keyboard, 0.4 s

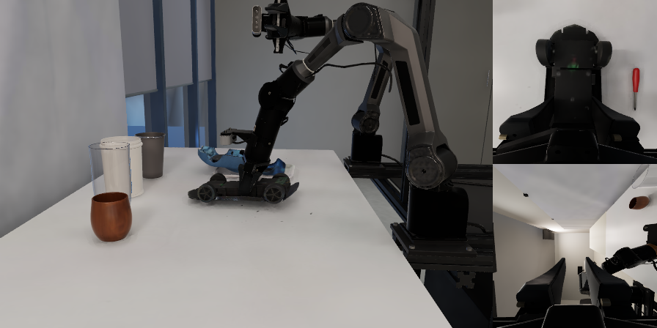R 58 -118 1078, -39 -3 -92, -2 100 -3, 33. L 2 280 938, -29 95 6, 23 1 97, 61. Camera 321, 0 23 97, 100 0 0

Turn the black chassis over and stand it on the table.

L> x41
